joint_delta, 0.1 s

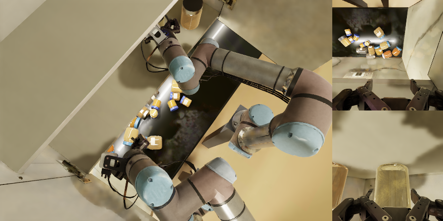R joints 94 -91 112 -176 -124 15, 597 -196 687, 79 -52 -34, 55 84 0, 87. L joints 71 -127 112 -103 -82 -15, 374 271 668, 51 -3 -86, 3 100 -1, 88. Camera 233 227 1420, 14 -20 -97, -81 -59 0

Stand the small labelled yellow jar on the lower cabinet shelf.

R516476500529486508501
